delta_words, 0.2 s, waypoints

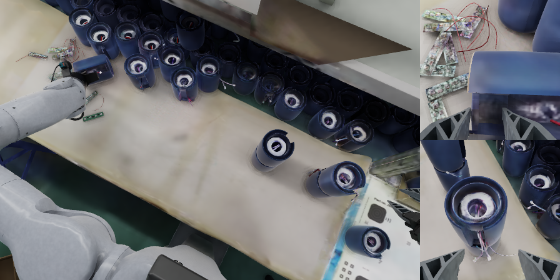R 441 703 41, -38 79 48, 79 0 62, 40. L -446 937 463, -24 75 62, 93 0 36, 23. Camera 1008, 0 97 25, 100 0 0

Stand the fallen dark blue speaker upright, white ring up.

R right 0 tipaway 0 open 1 L up 6 near 8 tipaway 0 close 23
